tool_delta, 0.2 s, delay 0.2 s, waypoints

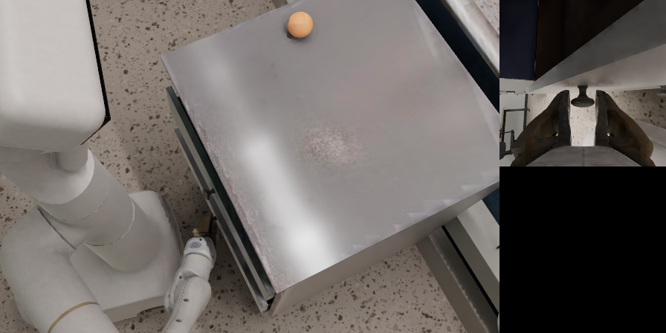R -112 1415 368, 18 46 87, 23 84 -49, 32. Camera 1003, 0 94 35, 100 0 0

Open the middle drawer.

R455500473500499501468
